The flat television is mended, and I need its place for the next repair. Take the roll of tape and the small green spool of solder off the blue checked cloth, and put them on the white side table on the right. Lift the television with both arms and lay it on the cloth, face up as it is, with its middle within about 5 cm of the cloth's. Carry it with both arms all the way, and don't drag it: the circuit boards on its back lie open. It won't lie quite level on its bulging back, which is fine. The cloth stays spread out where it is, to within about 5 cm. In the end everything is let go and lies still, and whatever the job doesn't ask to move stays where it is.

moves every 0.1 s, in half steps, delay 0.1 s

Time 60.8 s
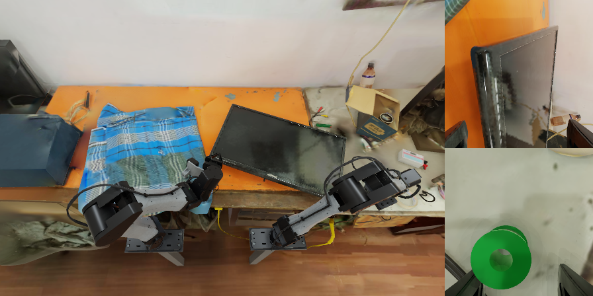C558 R665731335532594512535500406055 L501705364525543587516410540072

R497360531507498497500
R498360556520492501500
R485386572530484510500
R471438580536480522500
R461474582538476531500
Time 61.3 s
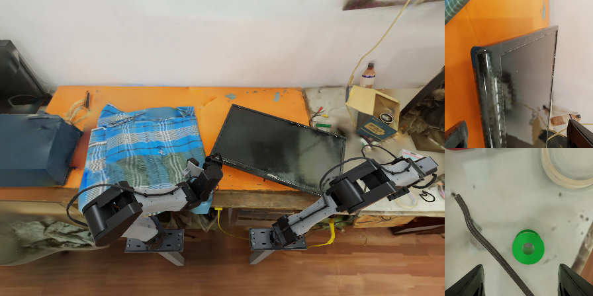C558 R666713341530593521539508408055 L501705364525543587516410540072

R460492586539474534500
R461496588541472534500
R464486589543472533500
R466478590546472530500
R466472590548474529500
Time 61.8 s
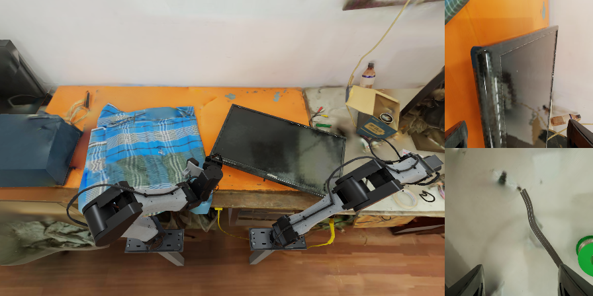C558 R662713354508590544546536418055 L501705364525543587516410540072

R463472587548474529500
R460470586548476531500
R462466585550476530500
R460464584551478532500
R460460580551478532500
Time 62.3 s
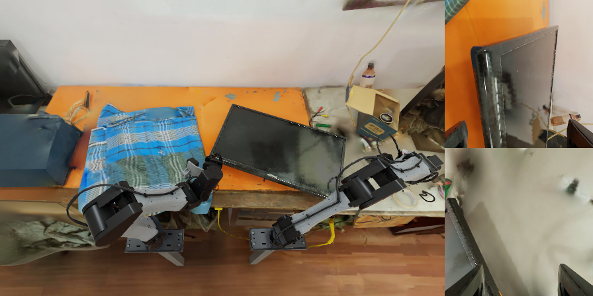C558 R659712367487575565546563437055 L501705364525543587516410540072

R465464560539484524500
R468464555536486521500
R468462551536486521500
R473464551535486519500
R475470542527490515500
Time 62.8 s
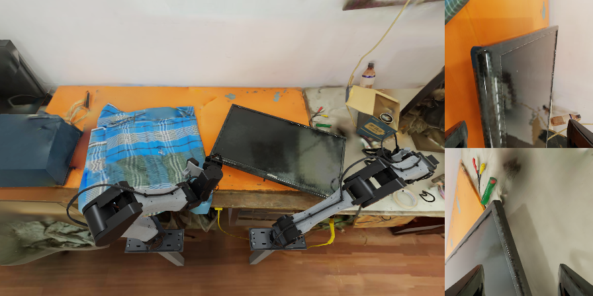C558 R656709376473558577540579455055 L501705364525543587516410540072

R475472535525490514500
R479470534524492512500
R481472535524492512500
R481476535522492513500
R481474535522490513500
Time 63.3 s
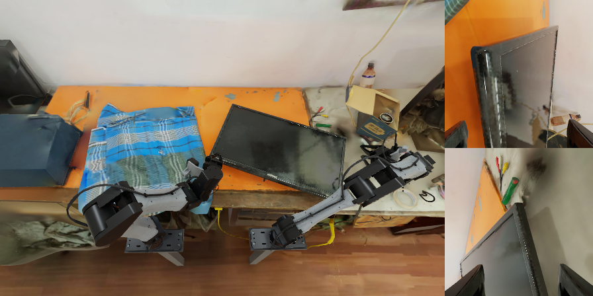C558 R654708380467547582536587465055 L501705364525543587516410540072

R481474533521490511500
R482476526516492509500
R482478520514494508500
R485478517510496505500
R489480515510496505500
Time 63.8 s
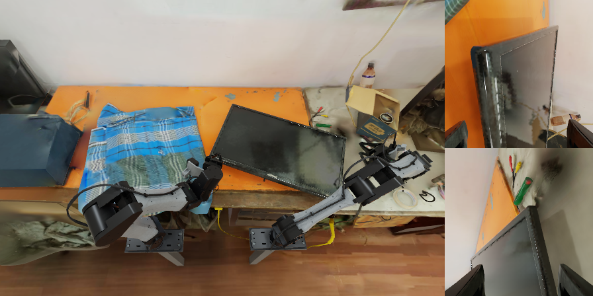C558 R653707383463540584533590471055 L501705364525543587516410540072

R489482515508496503500
R489482515508496503500
R490486513507498502500
R492492507
R497496503
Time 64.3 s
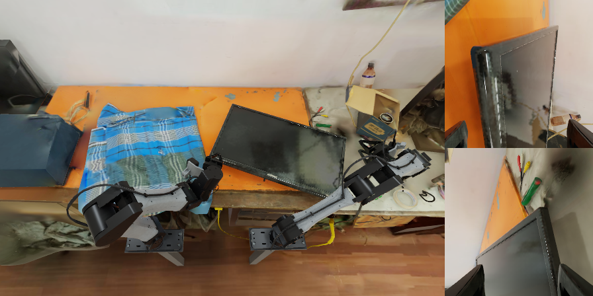C558 R652705385462537585533591475055 L501705364525543587516410540072

hold
R501496497
hold
R499496498
R501492497
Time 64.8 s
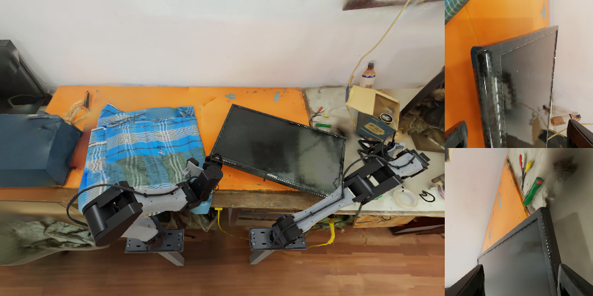C558 R651706385461536585532592476055 L501705364525543587516410540072

R502490499
R502490499
R502490499
R502490499
R501502502502500499500 L503514501502498499500
R498514505504502500500 L508526503504494499500
R495534510508504503500 L513542506509490496500
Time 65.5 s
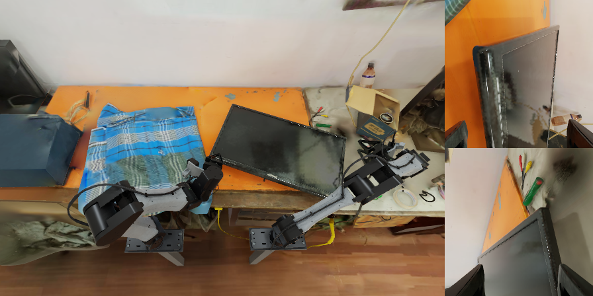C558 R651706385462536585532592476055 L501707364525544586517410541072

R494546513512504504500 L515542511514486492500
R499546520516504502500 L518532523521482488500
R501542525517504500500 L523520536523482482500
R496532529516504498500 L526498552524484480500
R493526533518502497500 L530478561524488480500
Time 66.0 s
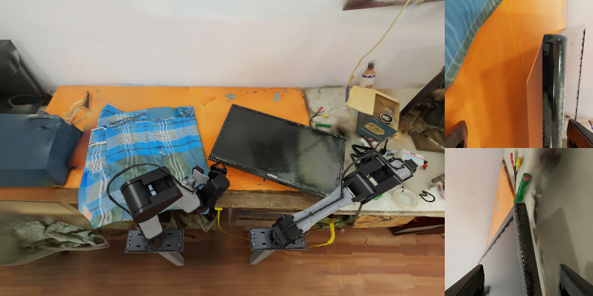C558 R649716386463530588525594478055 L504723364519544588521411540072

R498508529516500496500 L527462554521490481500
R494496530515498494500 L529466553518496485500
R488494530513496495500 L524472546515496488500
R478500528510496498500 L521482543510498492500
R485498523508496499500 L517484534508498493500
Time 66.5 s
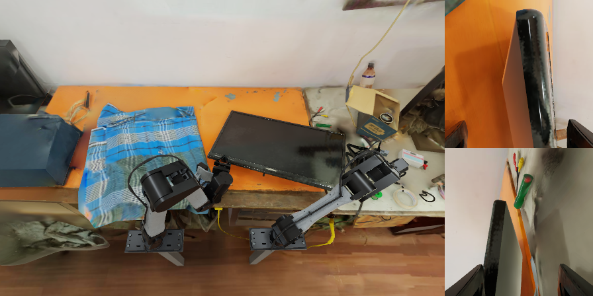C558 R646720390463524590524596484055 L508722372518535592514407533072

R488496520507496497500 L514482531508500493500
R485498521506496498500 L513486529508500493500
R481500518506496498500 L513488529507500495500
R483500517506496498500 L516486530506500493500
R486498518506496498500 L516484530506500493500
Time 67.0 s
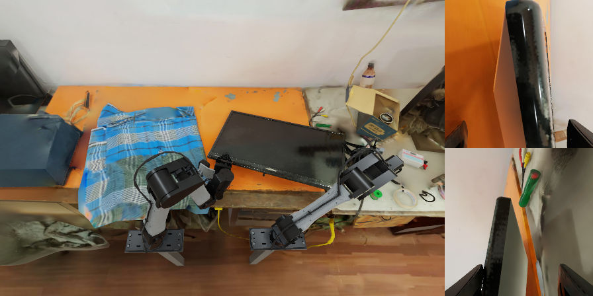C558 R643720393461522589523596487055 L510723375518534592514406532072

R488498518506496498500 L514486531506498493500
R490498513 L509488524507498495500
R495496508 L507488519507498495500
R498496505 L504486516505500496500
R498496505 L504486516504498494500
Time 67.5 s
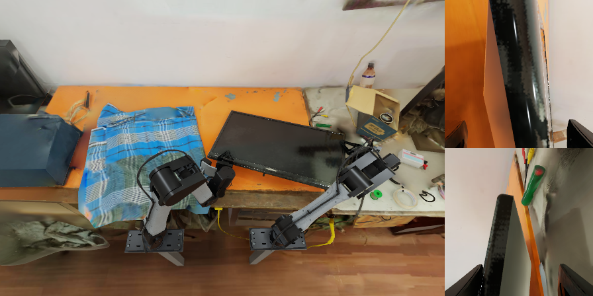C558 R641720395460520589523597488055 L511723378519533593513406531072

R498498505 L503486514504498494500
R498498505 L505486513504498494500
R498498505 L504488511505498496500
L503492507
L501496504
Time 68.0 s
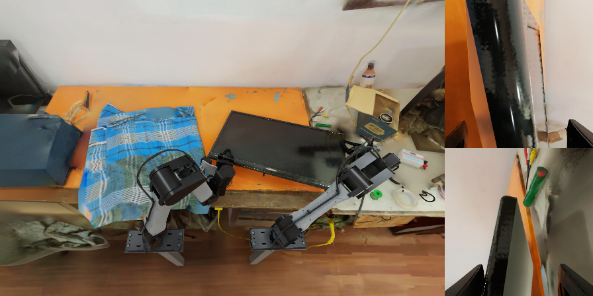C558 R641720396460520589524596490055 L512721379519531593511405529072

hold
hold
hold
hold
R499498503493500498500 L495504504493500498490
R498496507488500496500 L494506507488500496490
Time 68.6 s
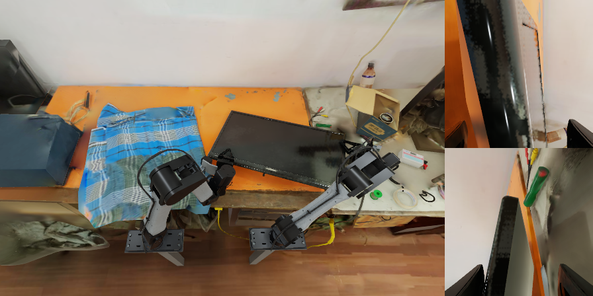C558 R641720396459520589524596490055 L512721379519530593511405529071

R498492511483500494500 L494508507483500494494
R500488517479500491500 L497506503479502491500
R502490512481500490500 L502500499481504490500
R504496509479502491500 L502500499481504490500
R503502507475502490500 L502502499479502489500
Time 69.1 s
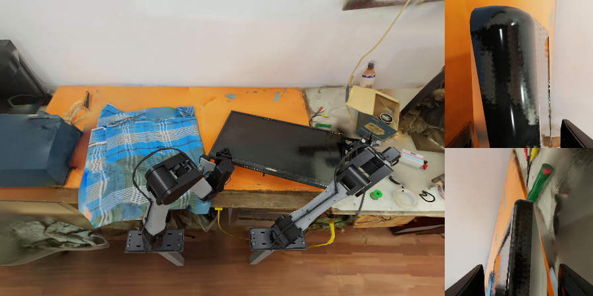C558 R639717398458526587526595484055 L510723382518538591509407537063

R502504506477502492500 L501502497481502490500
R504502505484502491460 L503498497486502492460
R504504499489502494460 L503496492492502495460
R507506497492502495465 L504494494494502496460
R507500497494500496479 L504494494494502496460
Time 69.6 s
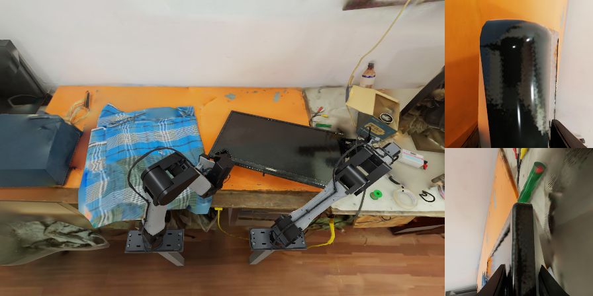C558 R639717400459535584528593475022 L510724382519543588507410543049

R507500497494500496479 L504494494494502496460
R508500499497500497479 L504494494494502496490
R507500502 L504496494496502495490
R507500502 L504498494496502495490
R508500503 L505500496498502494490
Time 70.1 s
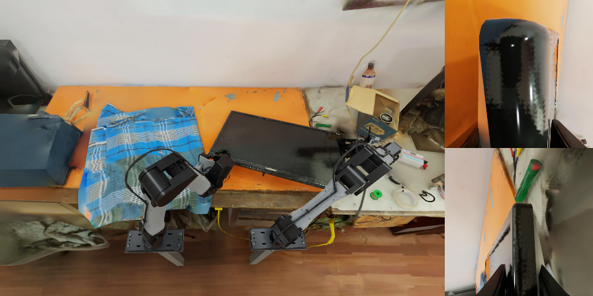C558 R639717399459537583528592472023 L509723382519544588508410544049

R508500503 L505500496498502494490
R506498504 L505502496498502494490
R506498504 L505502496498502494490
R506498504 L505502496498502494490
R506498504 L505502496498502494490
R506498504 L503502497
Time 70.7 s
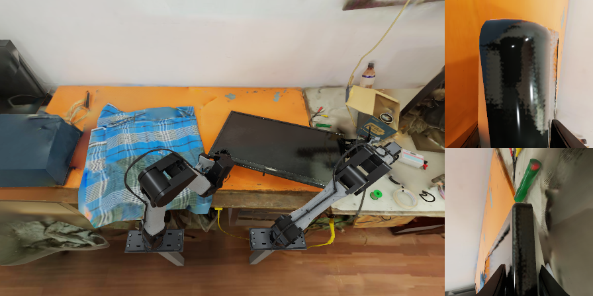C558 R639717399459538583528592472023 L509723382519545587508411544049

R503498503 L503502497
R501498504 L503502497
hold
hold
hold
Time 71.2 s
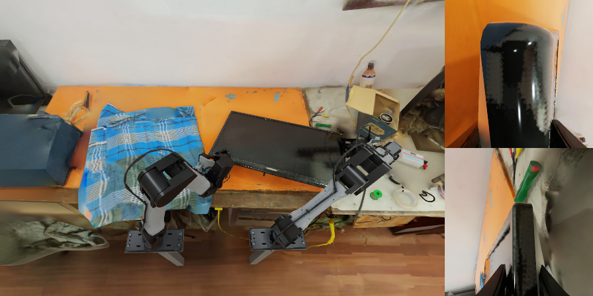C558 R639717399459538583528592472023 L510723382520545587507411544049

hold
hold
hold
R499468503507498497490 L502466506505498496490
R497436503513496499490 L506430510512496491490
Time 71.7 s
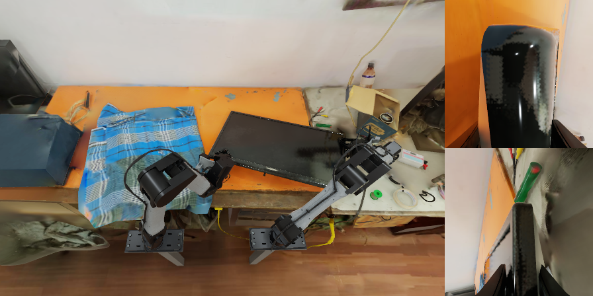C558 R639717400459538583528592472023 L510723382521545587506411545049

R494402507519496499490 L504394516517494489490
R490366508525494497490 L502360523525492486490
R465356520527490498490 L477356530530488488490
R468356523528490496490 L482366537532488488490
R479358519531492492490 L491378542536488488490
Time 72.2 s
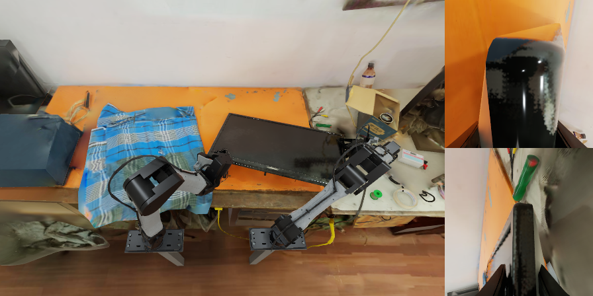C558 R637717400458539582525592469022 L508718379523551583506414551049

R463352525533490491490 L473372547541486490490
R465362520534490493490 L479376547544488492490
R461362521534490493490 L472370545545486493490
R444364532536488493490 L455372550547484495490
R427368539536486493490 L438370552551484498490
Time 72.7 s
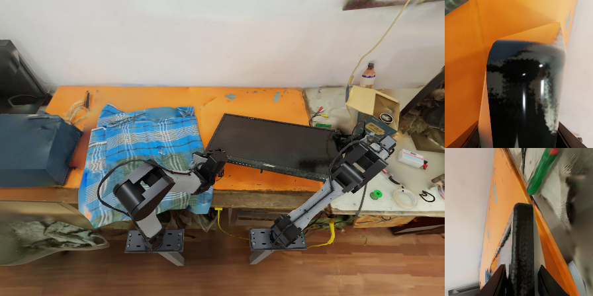C558 R632714402457539581526592470022 L504716378522552582503415553049

R441370536536486493490 L451372551551484498490
R439370541538486492490 L449370556552484497490
R460372528538488492490 L468370557553486499490
R446374527538488494490 L457368555555488498490
R461370526538488492490 L471368554555488498490
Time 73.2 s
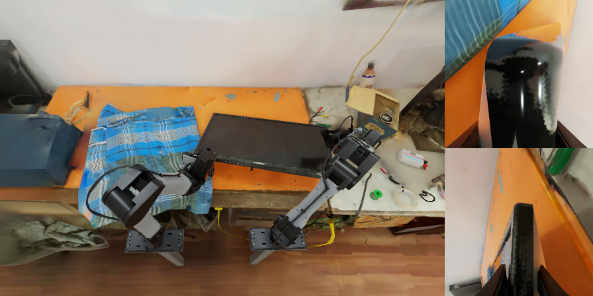C558 R620714408454538580526592472022 L493716379518553583502415553049

R446370534538486492490 L457366555556486500490
R464368529537488490490 L470366556556488500490
R475370518535490491490 L481366557556490500490
R490370513535490491490 L494366556556490500490
R496372506535490491490 L502366555556492500490
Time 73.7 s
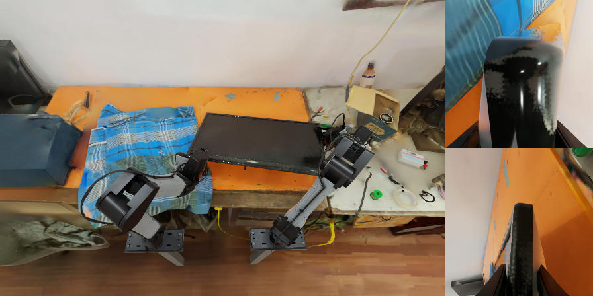C558 R613714411452536580526593474022 L487716379516553583500415553049

R496372506535492491490 L502366555556492500490
R496372506535492491490 L502364555556492500490
R469376519535488491490 L477364556556490502490
R469390519535486491490 L476370554556490500490
R445414530531484490490 L454382552552488501490
